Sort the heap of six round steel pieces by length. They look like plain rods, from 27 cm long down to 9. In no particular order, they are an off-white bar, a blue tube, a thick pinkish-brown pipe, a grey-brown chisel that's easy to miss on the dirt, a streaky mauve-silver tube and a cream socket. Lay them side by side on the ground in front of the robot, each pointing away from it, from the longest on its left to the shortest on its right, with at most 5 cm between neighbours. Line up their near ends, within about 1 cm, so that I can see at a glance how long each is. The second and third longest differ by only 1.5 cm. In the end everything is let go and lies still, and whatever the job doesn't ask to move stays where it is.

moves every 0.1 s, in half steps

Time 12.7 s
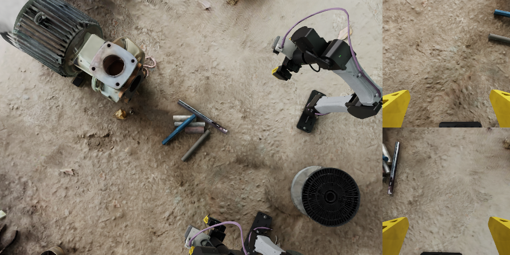C585 R586775339456588520544501590094 L510775181457588521546502589094

R489506493500496500460
R478512487500492500460
R449530470502482500460
R429544459502474498474
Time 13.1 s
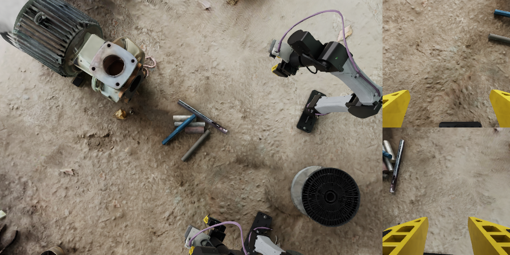C585 R582778335455588517537501593040 L510775181457588521546502589094

R401560447504468499483
R383564445508464502500
R365574436509460506500
R353576433508456508500
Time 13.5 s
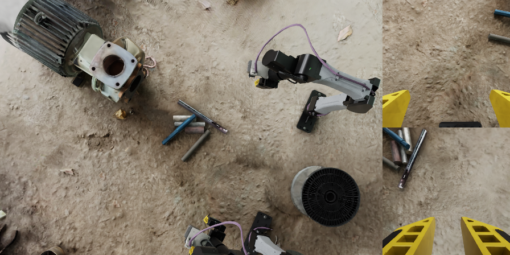C585 R565790323455589506514500599030 L510775181457588521546502589094

R344576429510452510500
R337576426509448512500
R337578422509446512500
R338576418509444514500
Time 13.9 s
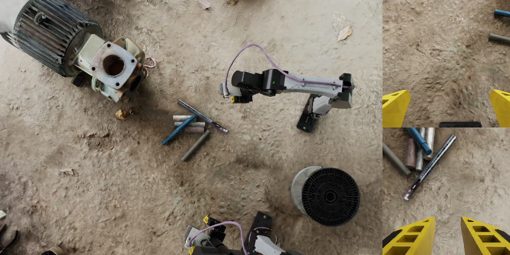C585 R542807310456590497488497599030 L510775181457588521546502589094

R340562418507444516500
R341550416506442520500
R352544419504446519500
R366546420502446517500
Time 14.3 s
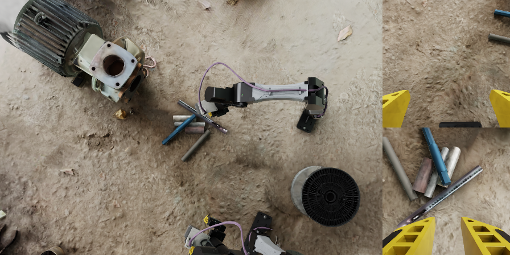C585 R518819297454588488463494593030 L510775181457588521546502589094

R386546427501452513500
R397544431500454510500
R413538439500460508500
R429536445499464504500
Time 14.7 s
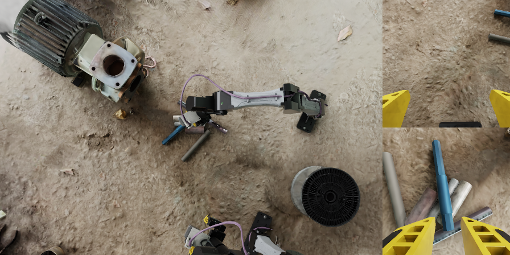C585 R500826288452585479446489583030 L510775181457588521546502589094

R453534452500468500500
R467532457498472498500
R485530466499478496500
R490526471499482494500
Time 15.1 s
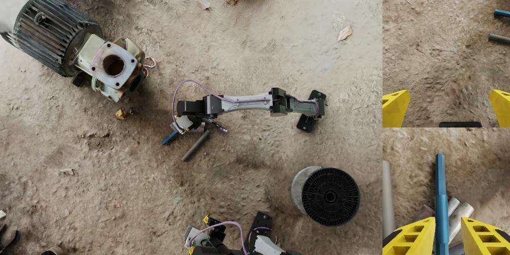C585 R493830283452584475437487577030 L510775181457588521546502589094

R501520478497486493500
R503516480497490493500
R510516484497492493500
R507514485497494493500
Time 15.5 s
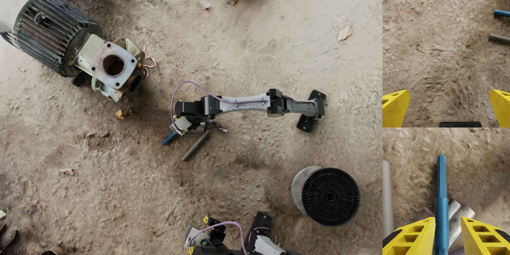C585 R492830283453585474435487575030 L510775181457588521546502589094

R507514485497494495500
R507514485497494495500
R507514485497494495500
R507514485497494495500
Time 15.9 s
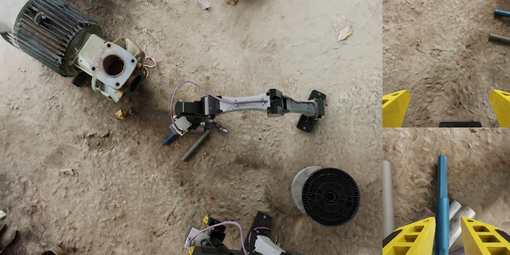C585 R492830282454585473435488575030 L510775181457588521546502589094

R507514487497494495500
R506512491499496496500
R503508497
hold
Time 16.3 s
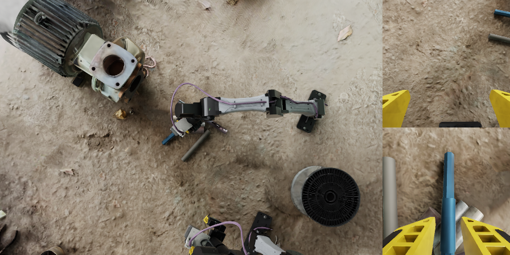C585 R493833281457586472433490573030 L510775181457588521546502589094

R498494502
R498492502
R498494500
hold
hold
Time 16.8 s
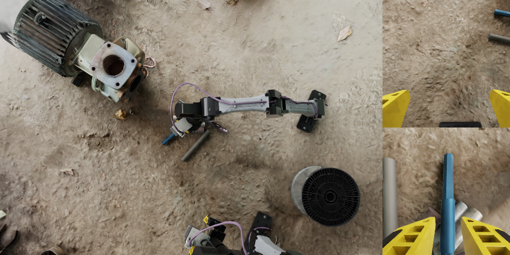C585 R493832281456585472433490573030 L510775181457588521546502589094

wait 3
R498512502
R493526503502504500500
R490540500
R486554497
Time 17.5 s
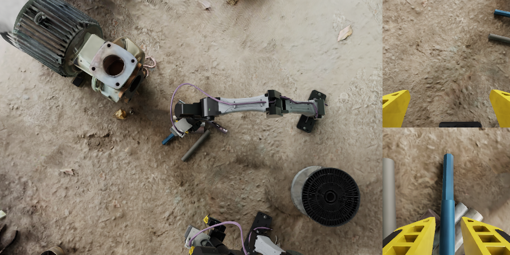C585 R492833280456585472433490573030 L510775181457588521546502589094

R488554499
R489556504
R494546509
R493534511
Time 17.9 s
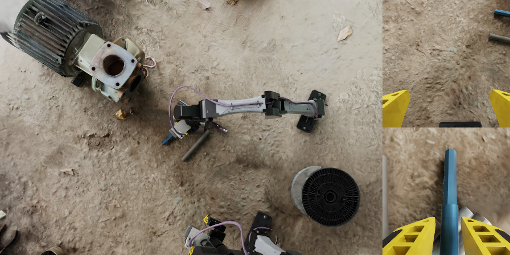C585 R491839279456585471432490573030 L510775181457588521546502589094

R493526515
R490526518
R488530524502506498500
R485530527
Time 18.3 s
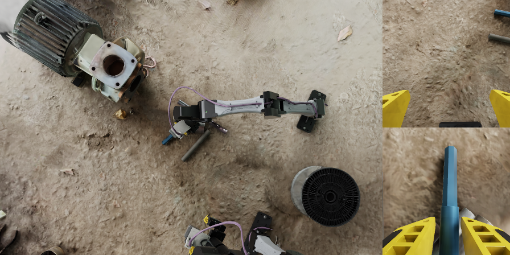C585 R490842279456585471432490573030 L510775181457588521546502589094

R486522526
R490518526
R496516526
R499514524
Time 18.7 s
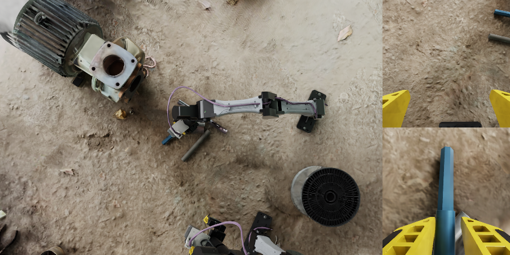C585 R489842280455585471433489573030 L510775181457588521546502589094

R499514522
R499514522
R499514522
R499514524
R499514522
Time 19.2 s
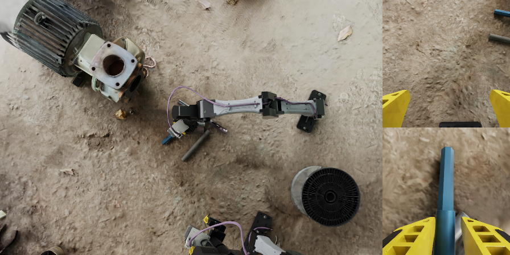C585 R489842280455585471433490573030 L510775181457588521546502589094

R501514521
R502514519
R503512515
R502512511
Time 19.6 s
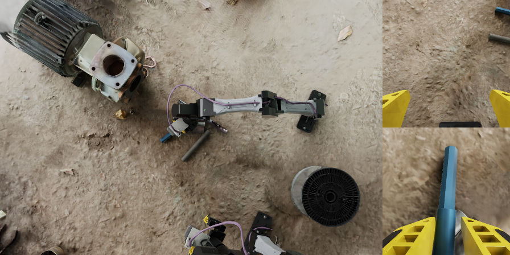C585 R488843282455585471433490574030 L510775181457588521546502589094

R503512507
R503510505
R503510503
R503510503
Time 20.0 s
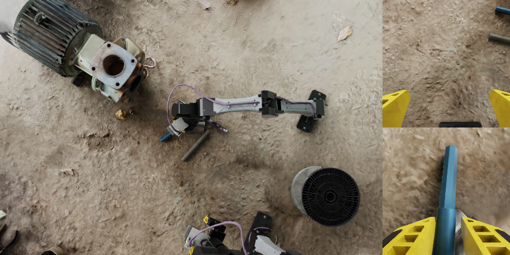C585 R488843282455585472434489574030 L510775181457588521546502589094

R503510503
R504508501
R505506497
R503502495
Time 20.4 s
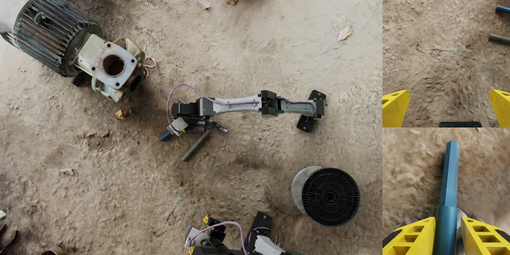C585 R489844283455586474434488575030 L510775181457588521546502589094

R503502495
R500494492
R498486489
R498488489
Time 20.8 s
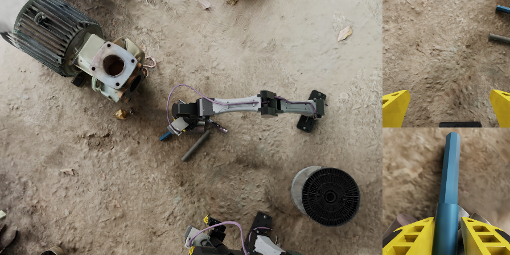C585 R489846284456586475434489575030 L510775181457588521546502589094

R498488489496498501470
R498488491496498501470
R500490492498498502477
R498488491498498502477
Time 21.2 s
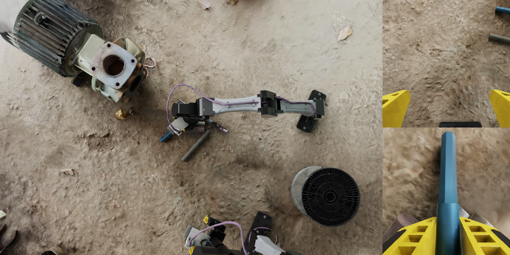C585 R489846284456586474434489574024 L510775181457588521546502589094

R498488491497498503477
R498478491
R499468494
R501436494
R501404496496498507490
R504358493496500516490
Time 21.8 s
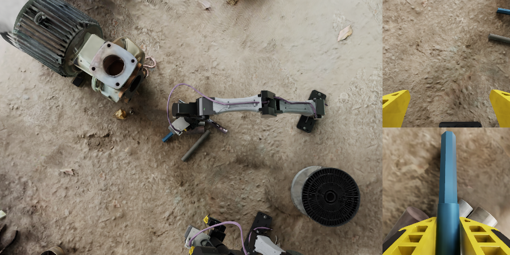C585 R492843284461588474434492574024 L510775181457588521546502589094

R507320489496502526490
R531314470493510529490
R554298453492520537490
R573324424489534540490
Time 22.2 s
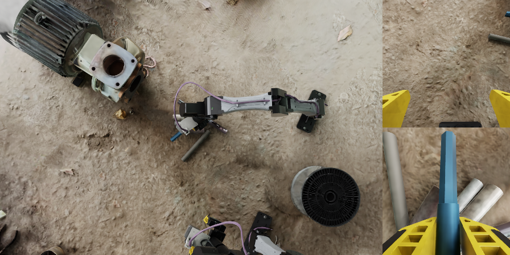C585 R502836283466591475437497577024 L510775181457588521546502589094

R567356396487542548490
R570400381483552547490
R579434381482560543490
R580446391482568541490
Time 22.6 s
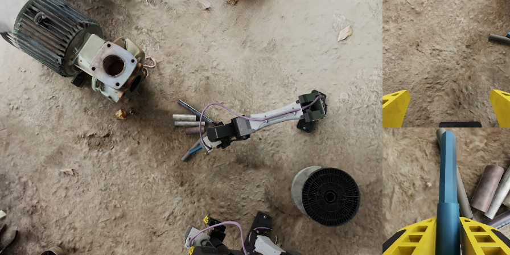C585 R529832263460590483452496588024 L510775181457588521546502589094

R575440398482574543490
R561428403481574547490
R556424408481574549490
R547422420481570547490
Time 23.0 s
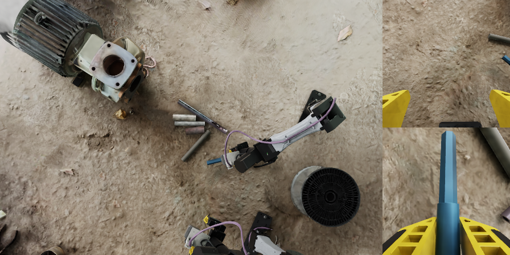C585 R549835246454589495475493597024 L510775181457588521546502589094

R544426432483568545490
R534426450484562543490
R530428468487556540490
R513442480488548536490
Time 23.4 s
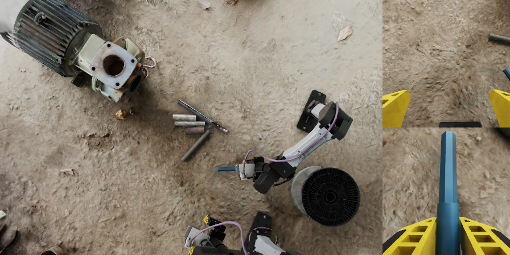C585 R560835235448585502494493600024 L510775181457588521546502589094

R497454487490540535490
R474476486490532533490
R462498485493524531490
R456514486493518529490
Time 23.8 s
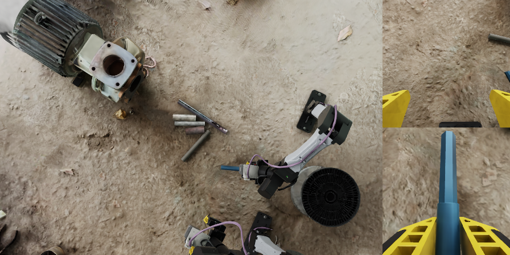C585 R564839234447584509507493600024 L510775181457588521546502589094

R455518483493512531490
R460514487493510531490
R463512492493508531490
R463504492493508531490
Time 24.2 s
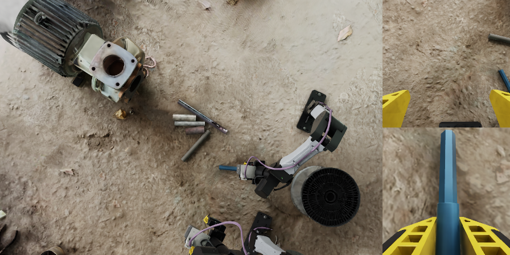C585 R563848233445583510509494599024 L510775181457588521546502589094

R465498490491508529490
R471498491494508525490
R477498493495506521490
R482496496496506518490
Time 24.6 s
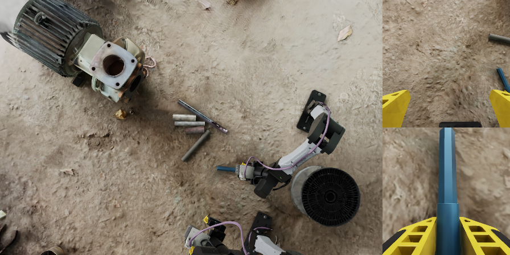C585 R560850232441580509510496599024 L510775181457588521546502589094

R486496499496504516490
R488496499499504514490
R487496501499504514490
R489496502501504513490
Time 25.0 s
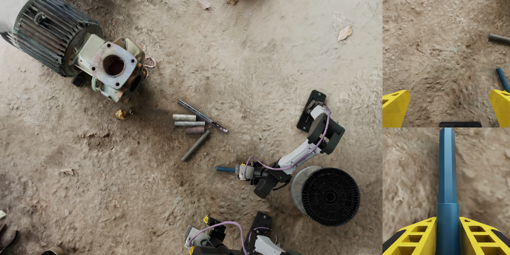C585 R560850232440580508511498599024 L510775181457588521546502589094

R489496502501504513490
R491496504502504511490
R491496504502504511490
R493496505502504511490
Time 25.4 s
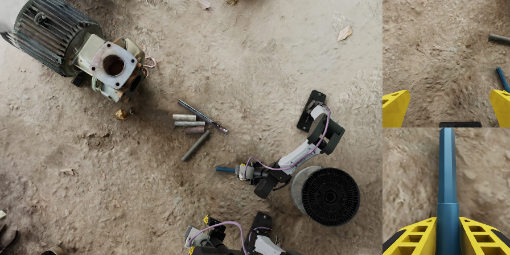C585 R559850231438578508511498599024 L510775181457588521546502589094

R493496505500504508490
R495498505501502506490
R495496505
R497496505
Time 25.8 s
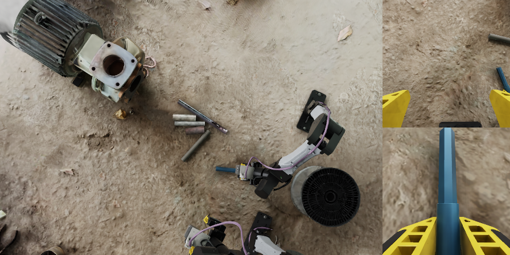C585 R559850231436577509512499599024 L510775181457588521546502589094

R499498504
R499498504
R499498504
R499498504
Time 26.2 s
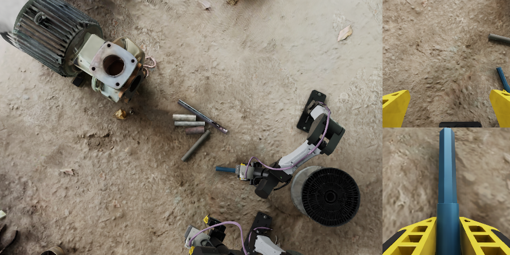C585 R559850232436576509512499599024 L510775181457588521546502589094

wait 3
R502498500500500498514
R502498500500500498510
R502498500500500498508
hold
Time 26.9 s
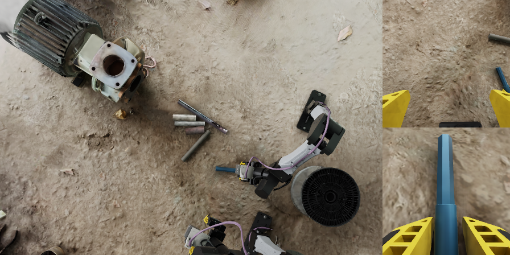C585 R558850232435576510513498599033 L510775181457588521546502589094

R503500497
R503500497
R501498494
R502486492
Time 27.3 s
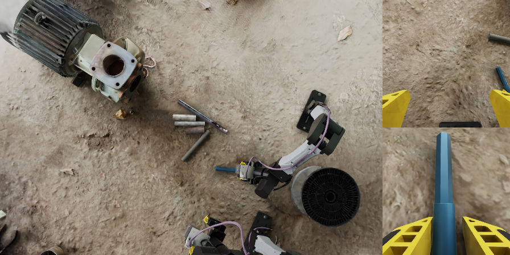C585 R559850233436576511513497599033 L510775181457588521546502589094

R500472492496498501500
R500450492
R498428489493498503500
R484412496494492501500
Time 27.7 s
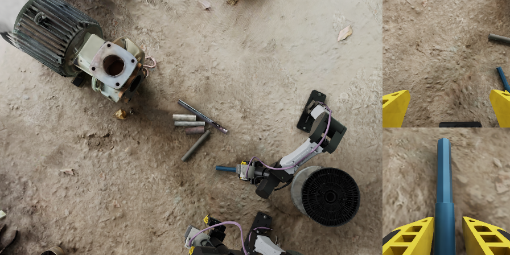C585 R559847233436576511513496599033 L510775181457588521546502589094

R470408503492486498500
R436426528496466489500
R404444550500446482500
R375464564503424476500
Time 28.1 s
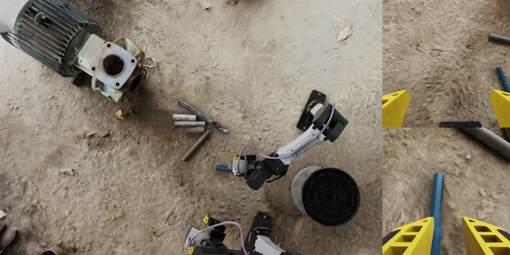C585 R550837238439579505505498600033 L510775181457588521546502589094

R361476560503406476500
R362488548503394476500
R372512540506388473500
R401530531509392471500
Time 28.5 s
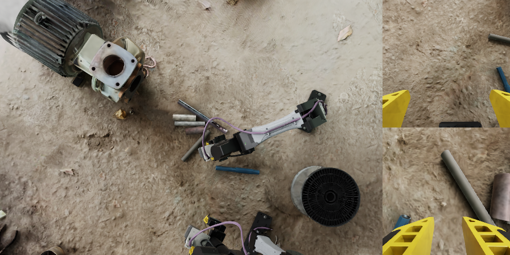C585 R519832255451586485465496594033 L510775181457588521546502589094

R422530525508400473500
R456526514507418477500
R476522507504432481500
R503520497502450482500
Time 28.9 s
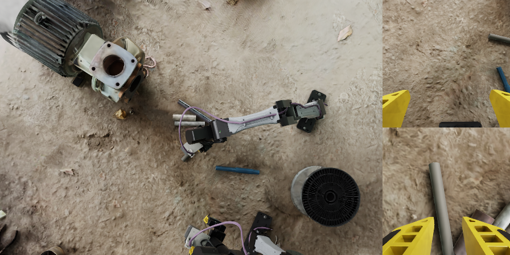C585 R505834261464590476436495576033 L510775181457588521546502589094

R514518491499464485500
R521518488497476487500
R515514489494486490500
R507510489493490494500
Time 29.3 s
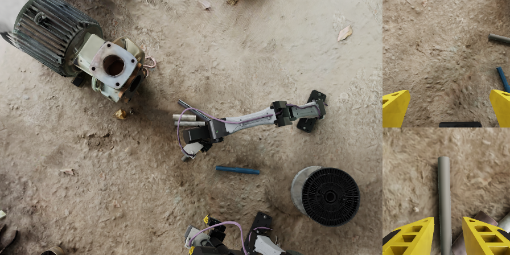C585 R508835260471592474428496569033 L510775181457588521546502589094

R502510490493494496500
R500510490493494496500
R498508491492496498500
R499506496
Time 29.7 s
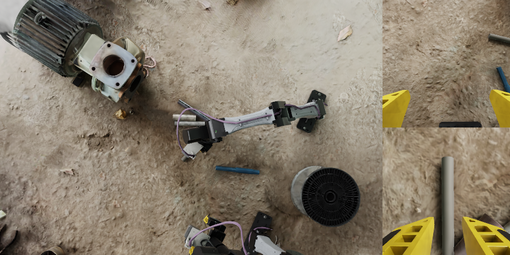C585 R508836259473592471426499568033 L510775181457588521546502589094

hold
hold
hold
hold
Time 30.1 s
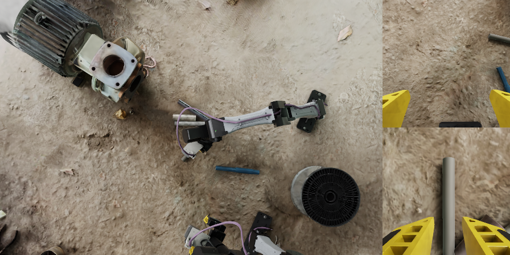C585 R508836259473592470426501567033 L510775181457588521546502589094

hold
hold
R498496500
R498494500
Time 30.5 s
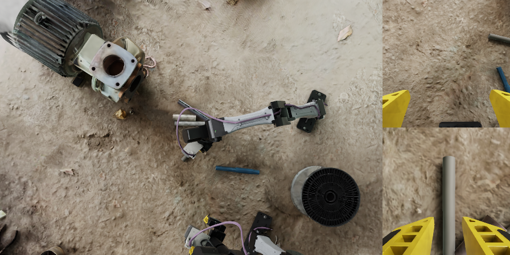C585 R508837259473592470426501567033 L510775181457588521546502589094

R498494500
R499508496
R499520494
R499540494
R497550495
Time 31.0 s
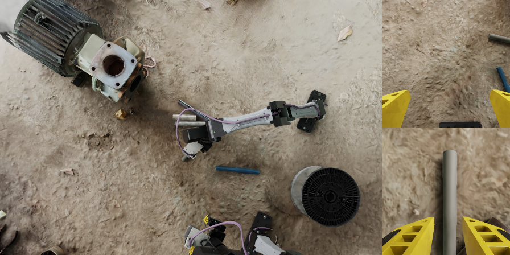C585 R509842259475592470426501567033 L510775181457588521546502589094

R493548496
R491544496
R489534495
R491526496
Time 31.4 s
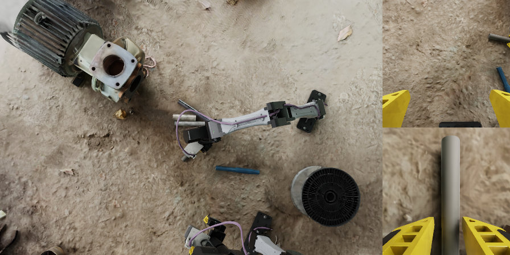C585 R508848259474592470426501567033 L510775181457588521546502589094

R491516496
R497516497
R500514498
R502516498
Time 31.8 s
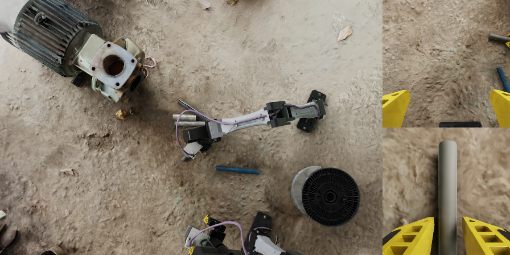C585 R507848259472591469426500567033 L510775181457588521546502589094

R502514498
R502514498
R502514498
R502512498
R502510498
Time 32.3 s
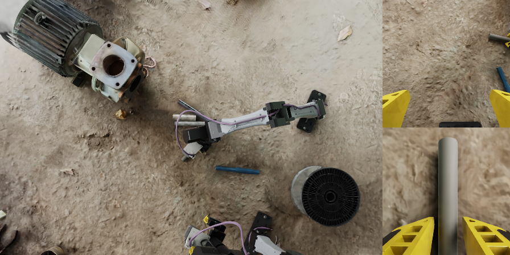C585 R507850259472591470426500567033 L510775181457588521546502589094

R502504498
hold
hold
hold
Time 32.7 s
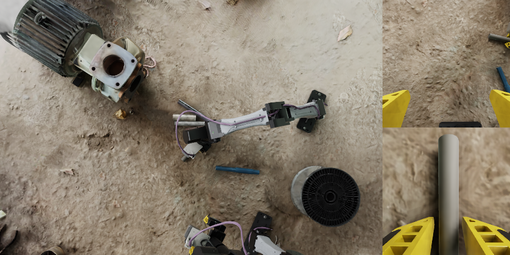C585 R508850259473591470426500568033 L510775181457588521546502589094

hold
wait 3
R500498500502498500467
R500498500502498500467
R500498500500498500480
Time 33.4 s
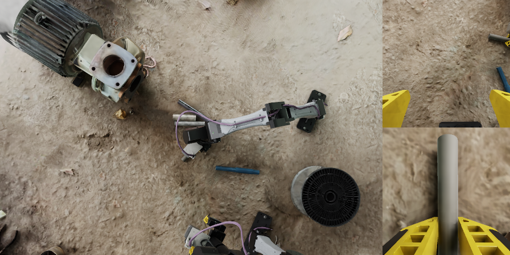C585 R508850259473591470426500568021 L510775181457588521546502589094

R500498500500498500479
R500498500500498500479
R500486500
R500474500
R500446500
R496418499499500504490
R497368493497504514490
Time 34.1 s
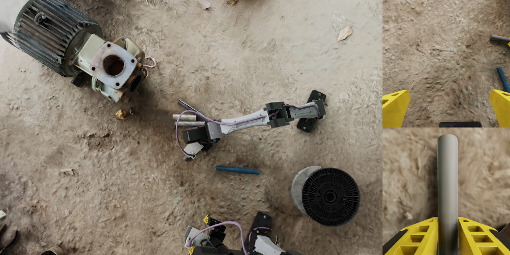C585 R510848260477593472427502568021 L510775181457588521546502589094

R498324489495506521490
R547302474490532526490
R586274458487558532490
R630310442485586529490
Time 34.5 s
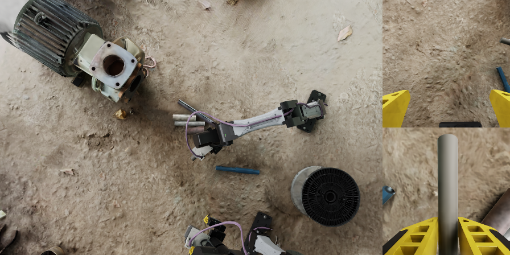C585 R524833258475594479437500578021 L510775181457588521546502589094

R638362427485604527490
R626436433486612524490
R616490451491616514490
R582510474493606515490
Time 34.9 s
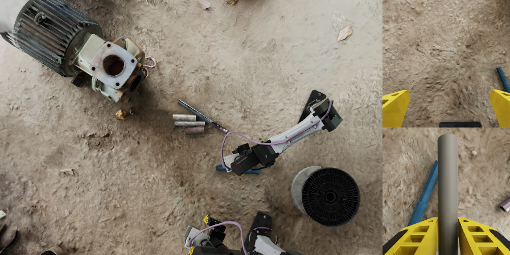C585 R553829244469595494474497596021 L510775181457588521546502589094

R555506486494596519490
R518498500492574527490
R493500505491554529490
R476510507491536529490
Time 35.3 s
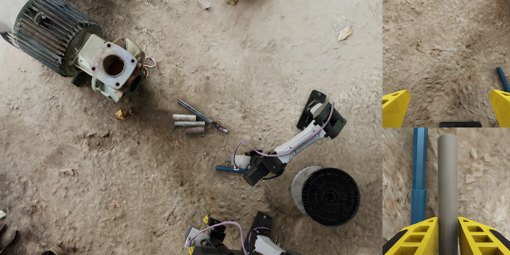C585 R563838244470595507504494600021 L510775181457588521546502589094

R467514503492524527490
R464518496492514527490
R463522492492510525490
R465522492493508521490
